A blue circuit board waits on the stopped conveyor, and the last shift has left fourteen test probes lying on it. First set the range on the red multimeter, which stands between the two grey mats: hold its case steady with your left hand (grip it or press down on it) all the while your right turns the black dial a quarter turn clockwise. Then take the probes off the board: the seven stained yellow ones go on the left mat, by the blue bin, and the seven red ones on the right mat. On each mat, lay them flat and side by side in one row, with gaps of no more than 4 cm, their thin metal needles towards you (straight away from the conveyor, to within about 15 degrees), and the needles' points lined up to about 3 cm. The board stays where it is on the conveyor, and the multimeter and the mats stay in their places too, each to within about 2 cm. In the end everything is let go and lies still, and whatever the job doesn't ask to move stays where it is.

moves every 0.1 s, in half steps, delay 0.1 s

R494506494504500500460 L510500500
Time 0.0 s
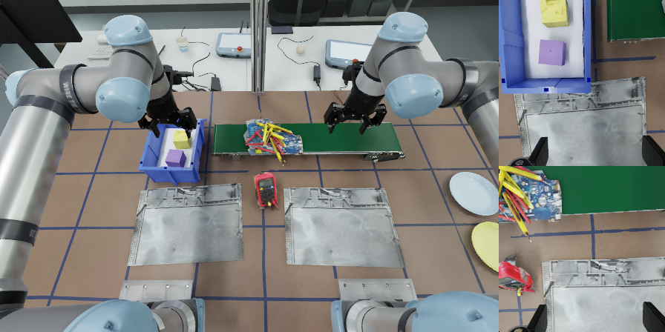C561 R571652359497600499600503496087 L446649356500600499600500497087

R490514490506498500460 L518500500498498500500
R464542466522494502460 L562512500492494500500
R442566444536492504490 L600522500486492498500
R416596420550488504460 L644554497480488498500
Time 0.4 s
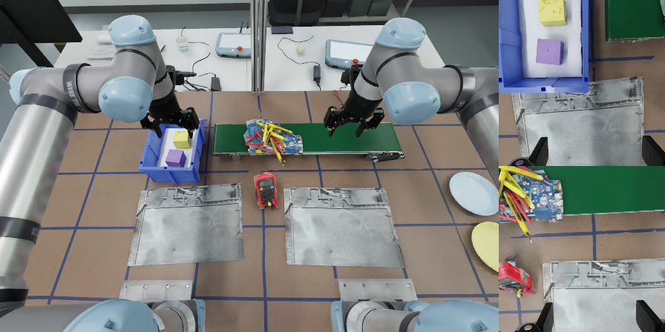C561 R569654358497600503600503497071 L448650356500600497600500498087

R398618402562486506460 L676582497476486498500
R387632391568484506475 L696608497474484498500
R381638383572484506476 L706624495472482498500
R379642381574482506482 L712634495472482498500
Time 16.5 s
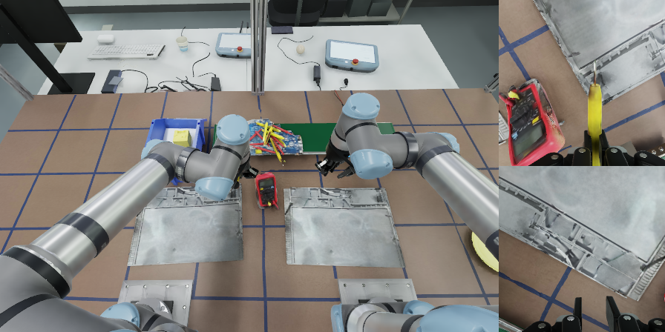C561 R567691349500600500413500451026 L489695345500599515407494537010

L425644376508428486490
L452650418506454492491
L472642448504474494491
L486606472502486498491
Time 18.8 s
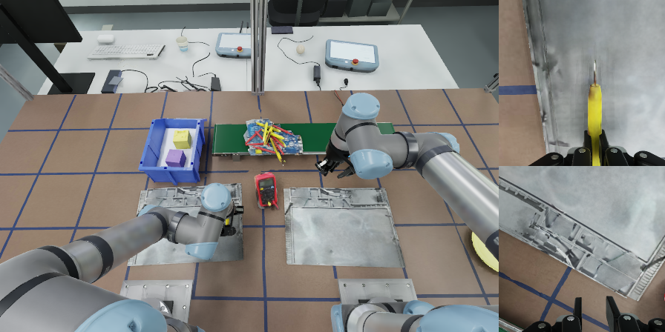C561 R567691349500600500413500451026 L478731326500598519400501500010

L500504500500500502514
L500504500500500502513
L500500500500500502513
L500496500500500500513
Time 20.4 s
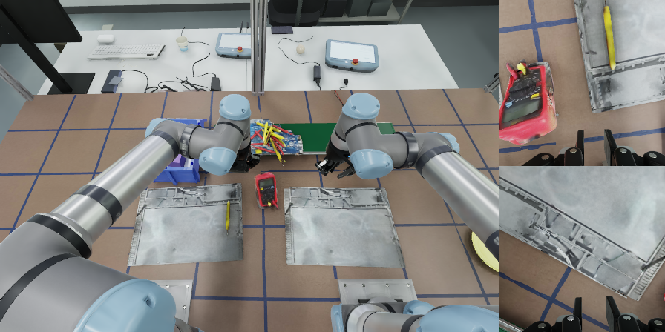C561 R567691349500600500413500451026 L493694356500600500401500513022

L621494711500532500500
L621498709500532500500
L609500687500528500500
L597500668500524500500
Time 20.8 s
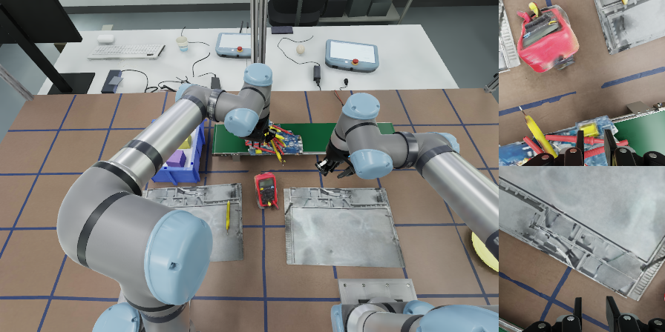C561 R567691349500600500413500451026 L510693385500600500404500528022

L573500624500518500500
L550500588500512500500
L530500552500506500500
L516498530
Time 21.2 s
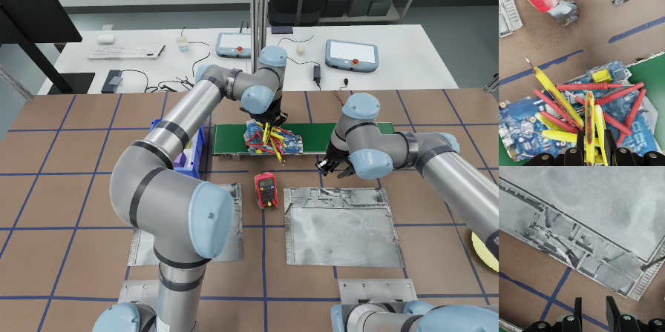C561 R567691349500600500413500451026 L518693400500600500406500535022

L508498514
L504498508
hold
hold
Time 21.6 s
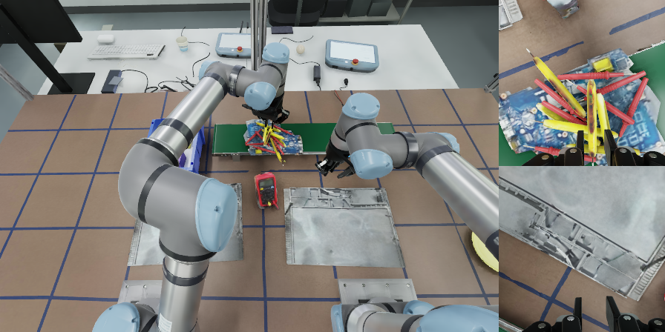C561 R567691349500600500413500451026 L519693401500600500406500535022

hold
hold
hold
L496500490
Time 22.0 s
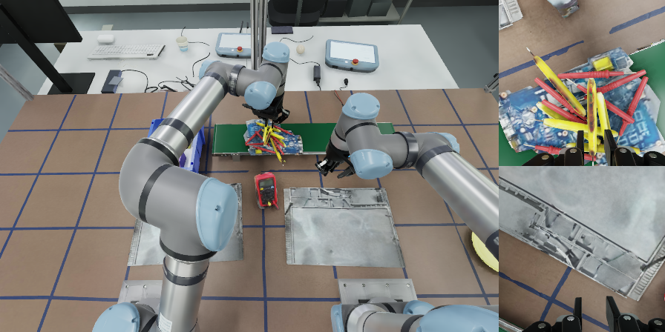C561 R567691349500600500413500451026 L519693402500600500406500535022

L492500480
L484508456
L476512438
L472534430
L472552430
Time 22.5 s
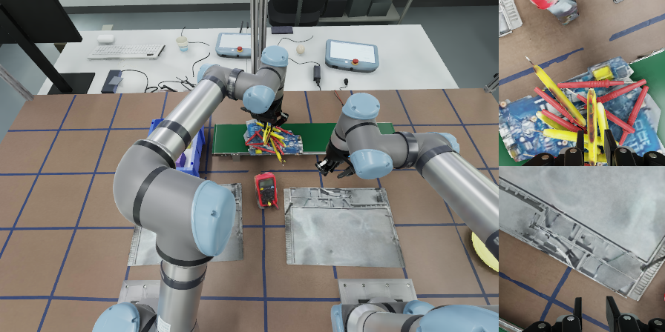C561 R567691349500600500413500451026 L517695396500600500406500535022

L480566448
L486576464
L492570480
L496564490
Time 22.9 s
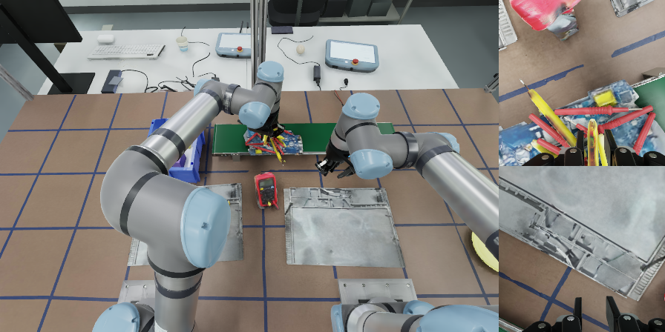C561 R567691349500600500413500451026 L515702391500600500406500535022

L498548494
L498538496
L498524498
L498514498
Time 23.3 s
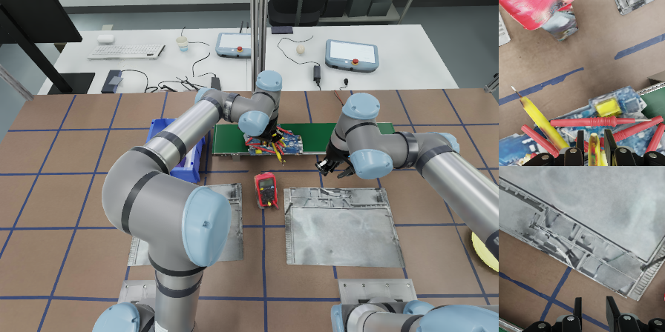C561 R567691349500600500413500451026 L515708390500600500406500535022

L498508500
L498506500
L498504500500498500478
L500504500500498500478
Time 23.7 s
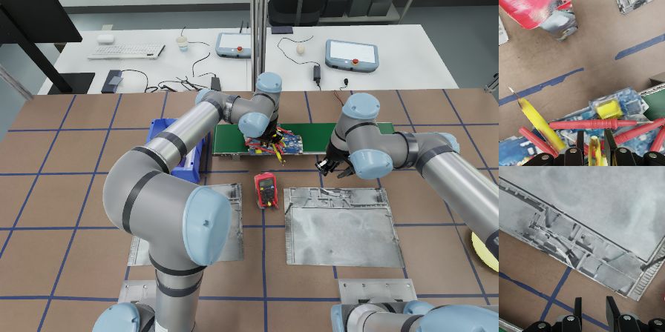C561 R567691349500600500413500451026 L515709390500600500406500535022

L500502500500498500478
L500500500
L500480500500500500488
R500500502 L500460500500500500491
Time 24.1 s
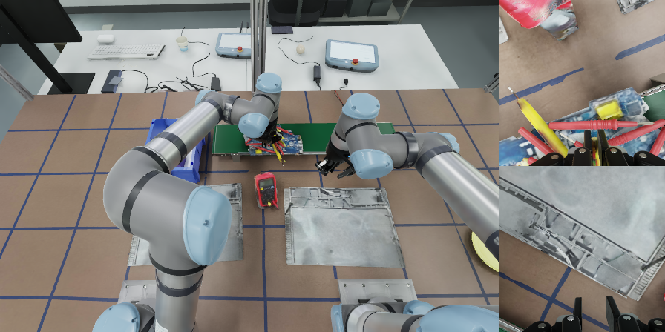C561 R567691349500600500413500451026 L515710390500600500406500534009

R490502524500494500500 L498430496500502500491
R478502546500488500500 L496402494500502500491
R454504594500478500500 L472400470500524500491
R433504636500470500500 L450408444500546498491
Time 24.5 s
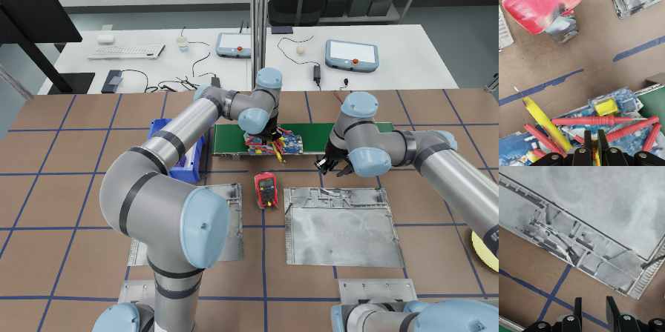C561 R565692352500600500414500449026 L514702389500600499406500535009

R415506672500462500500 L414432404498586498491
R403506696500458500500 L383456371496620498491
R395508711500454500500 L361474345496646498491
R393508717500454500500 L349484329496664496491
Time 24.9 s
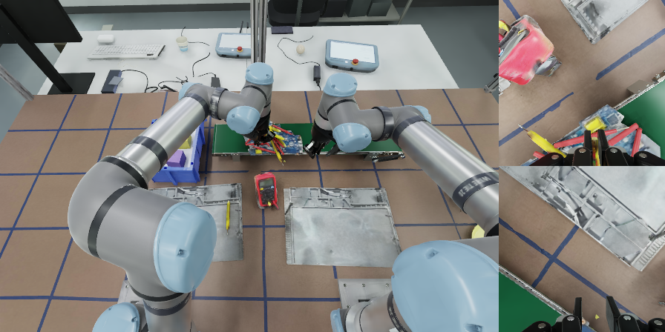C561 R557692370500600500422500438026 L505695380500600499421501561009

R393508715500454500500 L343492321496674496491
R393508713500454500500 L337494315496680494491
R407506684500462500500 L343496321496686492491
R421504656500468500500 L349498327496694492491
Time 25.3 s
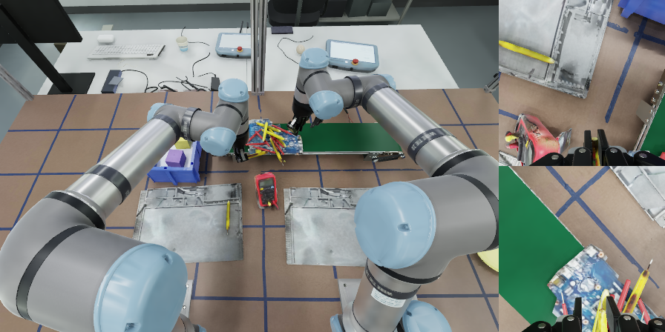C561 R543693399500600500437499422026 L486694359500600496480504598009

R443504610500478500500 L373504355496702490491
R462502572500486500500 L395508381494710488491
R478502542500492500500 L424546410494716488491
R488502522 L448580436494724486491
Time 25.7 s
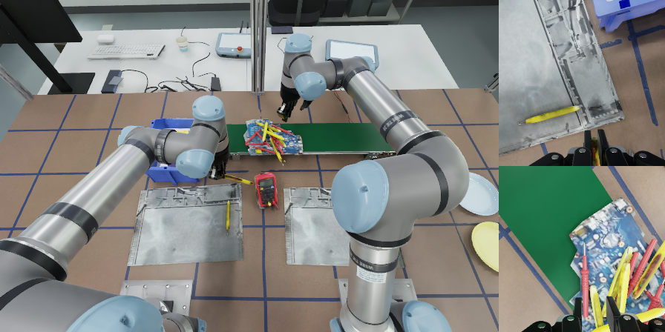C561 R537693411500600500443499417026 L475694346500600495535505594009

R494502510 L464626456494718486491
R496500504 L478664472496710484491
R498500502 L486670482496676486491
L492668488496642488491
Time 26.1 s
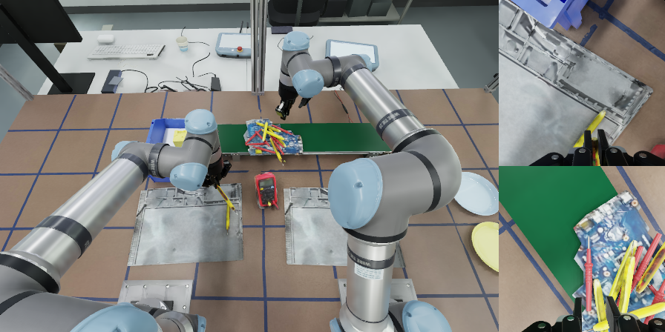C561 R536693413500600500444499417026 L470702341500600493586504551009

L496634490498602492491
L498590494498564494491
L500550496500534496491
L500524498500516498491
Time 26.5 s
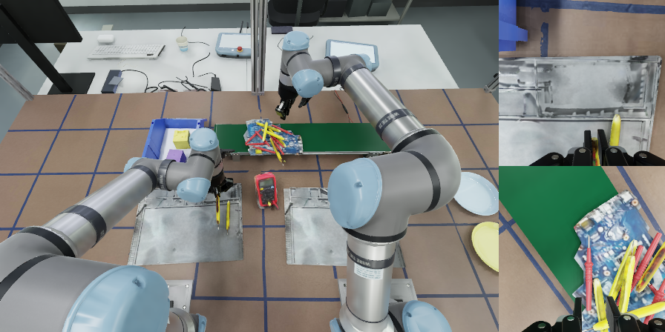C561 R535693413500600500445499417026 L469719340500600491600501506009

L500510500500508500491
L500504500
hold
hold
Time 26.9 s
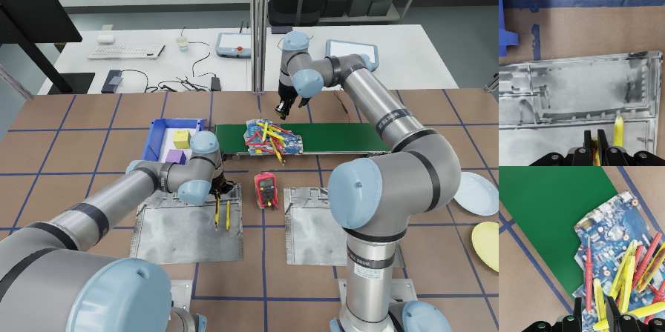C561 R535693413500600500445499417026 L469721339500600491600500500009

hold
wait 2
R508500496500502500494 L502512500
R514500492502502500494 L502528502
R532512480502502500494 L502550502
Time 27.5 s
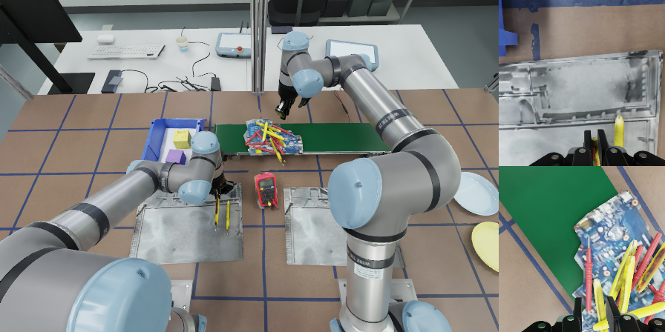C561 R535693413500600499445499417026 L469722339500600491600500500009

R548518472 L502572500
R548546470 L500566500
R546570472 L500556500
R532590480 L500538500
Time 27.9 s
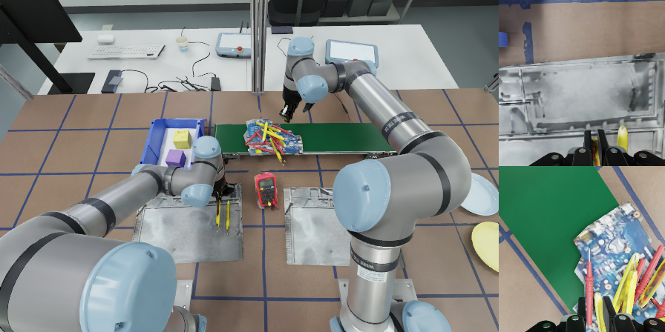C561 R540696410500600500444500417020 L470728340500600491600500500009

R522600486 L500524498
R512596492 L500514498
R506590496 L500508498
R504570498 L500504498498498498514
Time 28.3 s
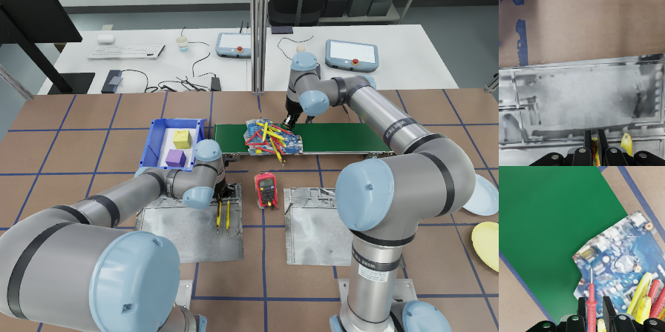C561 R543707408500600500444500417020 L470732340500600491600500500009

R502548500 L500504498498498498513
R502530500 L500500500498498498513
R502516500 L500498500500500500513
R502510500 L500462500502500500508
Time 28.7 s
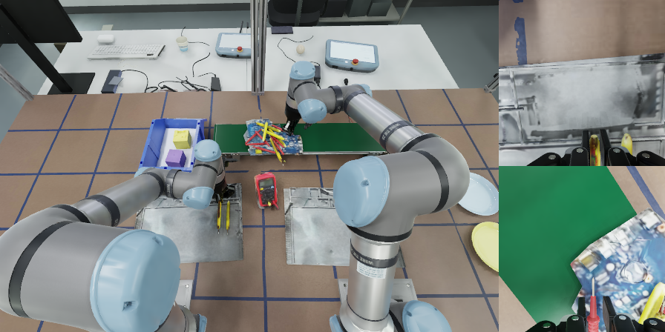C561 R543714408500600500444500417020 L470732340500600491600500501018

R502506500 L500424502504500500500
R502504500500502500480 L500366502512500500500
R502504500500502500480 L500320504516500500500
R500500500500502500480 L500302502518500500500
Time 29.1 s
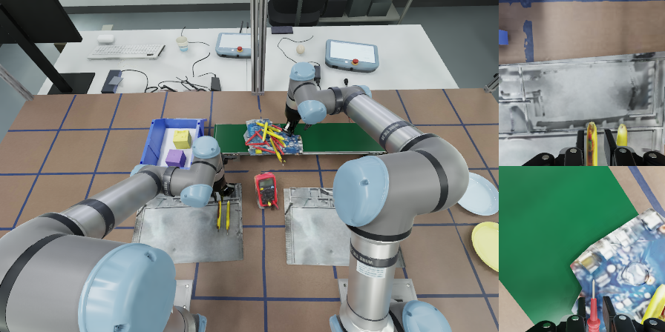C561 R543715408500600500444500417020 L470722340500600493600500501022

L498298502516500500500
R500472500500500500489 L498330500512500500500
R500446500500500500490 L498364500508500500500
R500406496500500500490 L500408498
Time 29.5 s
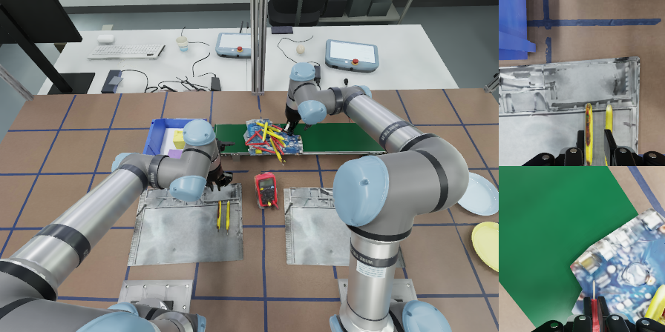C561 R543715408500600500443500418010 L469702340501600498600499501022

R500370494500500500490 L500442500
R502372460500508500490 L510466514502502502500
R504382426500518500490 L520482528
R507414370500534500490 L548490568500508502500
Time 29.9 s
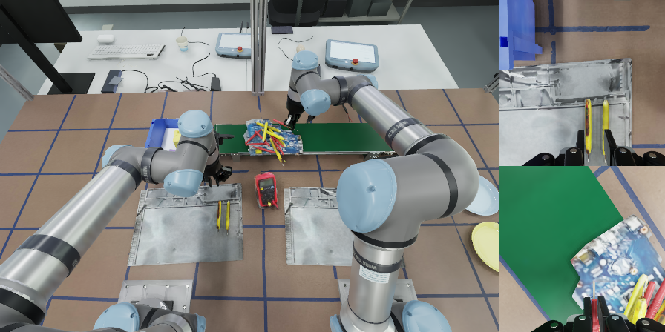C561 R544703407500600500442500418010 L470694340500600500600500501022

R509444324500548500490 L575494604500510500500
R511466292500560500490 L601496642500512500500
R513482272502566500490 L621498667500514500500
R515490260502570500490 L635498685500514500500
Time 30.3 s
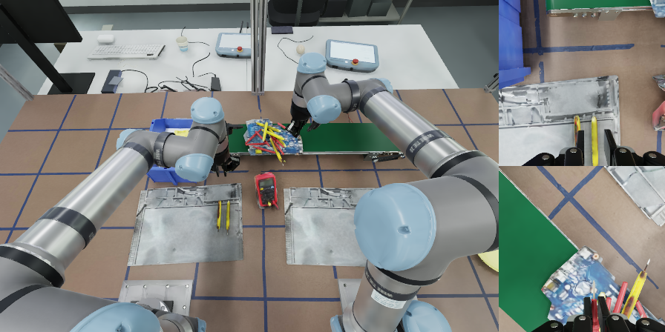C561 R545694385500600500426500433010 L479693354500600500600500497022

R515494254502572500490 L643500693500516500500
R515498252502572500490 L645500697500516500500
R515502252502572500490 L647500699500516500500
R515532252502572500490 L641500689500516500500
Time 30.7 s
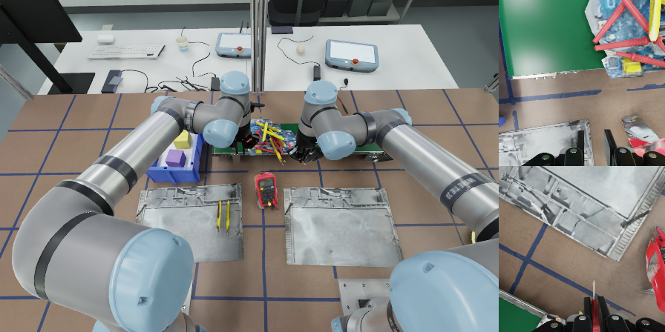C561 R547694359500600500411500454010 L494693374500600500600500491022

R515562254502572502490 L635500681500514500500
R513608272500566502490 L611500647500512500500
R513646292500562502490 L589502618502508500500
R509652338500546502490 L558500576502506500500
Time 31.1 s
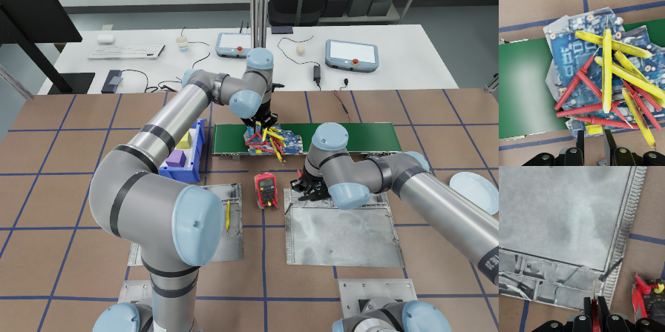C561 R548701330500600500401500483010 L509693396500600499599500486022

R507644378500532500490 L536500546
R504606422500518500490 L520500524
R502572454500508500490 L510498512
R502542476 L504498506
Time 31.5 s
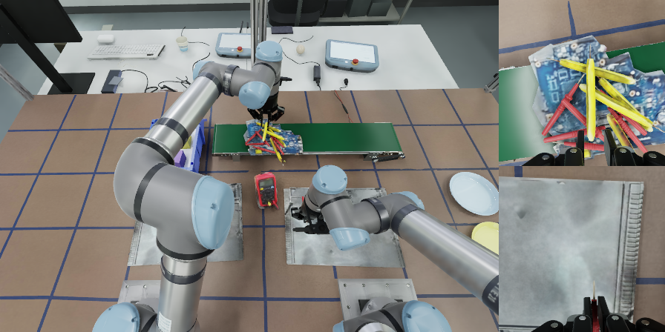C561 R549718313500600500400500499010 L515693403500600500599500484022

R500522488 L502498504
R500510496
R500504498
hold
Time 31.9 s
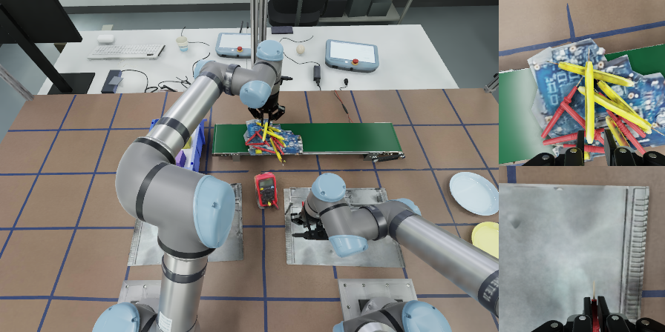C561 R550721311500600500400500500010 L515693404500600500599500484022

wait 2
R498514500 L498508494
R498528498 L498518490
R498552498 L496538480
R498570498 L494554472
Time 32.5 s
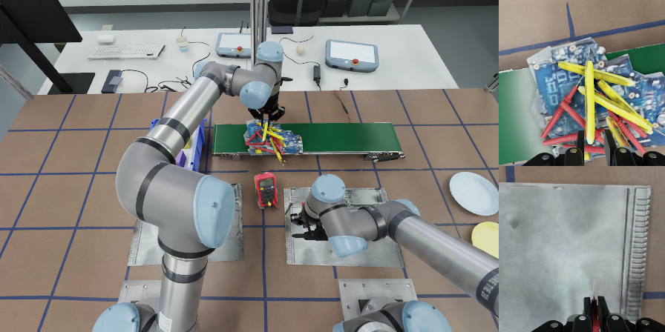C561 R550723311500600500400500499010 L515694404500600500599500484022

R500564498 L494566474
R500554498 L496576480
R500536498 L496572486
R500520500 L498566492
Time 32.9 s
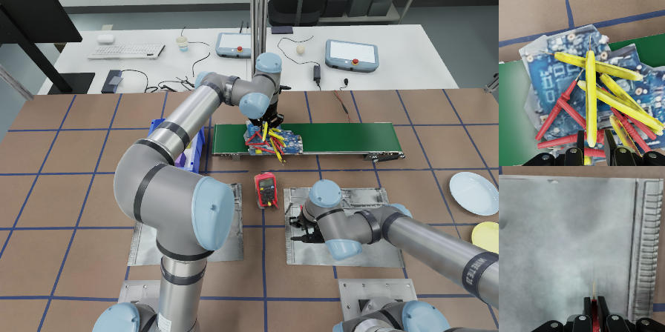C561 R550730311500600500400500499010 L515702401500600500599500483022

R500510500 L498550496
R500504500 L500538498
R500502500500500500514 L500524498
R500502500500500500512 L500514498
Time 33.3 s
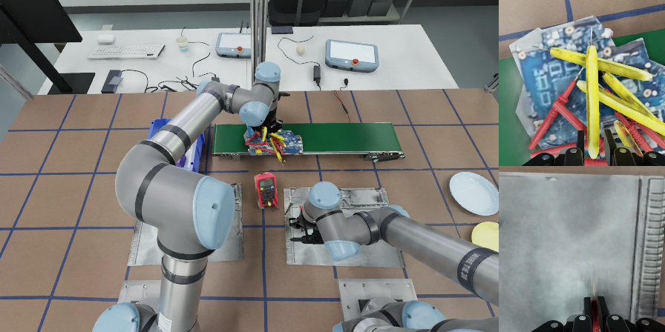C561 R550732311500600500400500499010 L514708400500600500599500483022

R500500500500500500512 L500508498
R500498500500500500512 L500504500
R500462502500500500509 L500504500498500500478
R500426502 L500504500498500500478
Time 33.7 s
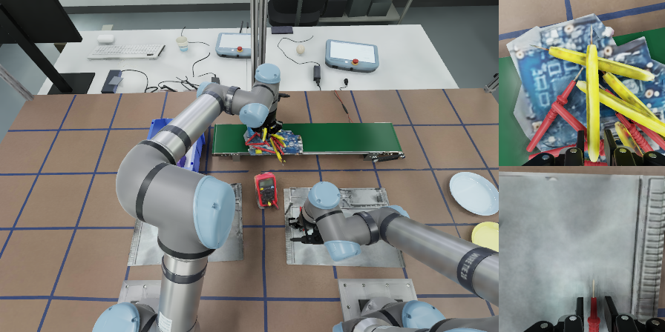C561 R550732311500600500400500499022 L514709400500600500599500483022

R500368524 L500502500498500500478
R500322544
R500302566 L500478500500500500489
R500296580 L500458502500500500491
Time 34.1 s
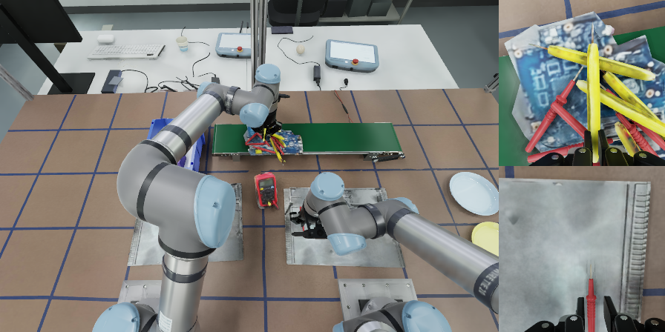C561 R549720313500600500400500499022 L515710400500600499599500483009

R500328568 L496430498500500500491
R500362554 L494404496502502500491
R500408534 L472402468500524500491
R500442520 L452410442500546498491
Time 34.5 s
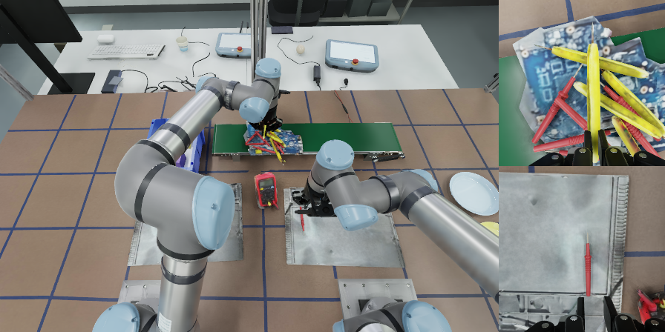C561 R549699322500600500400500499022 L514703400500600499599500483009

R500468512 L416434400496586498491
R500482506 L387458365494620496491
R500490506 L367474339494646496491
R498494508 L355486323492662494491
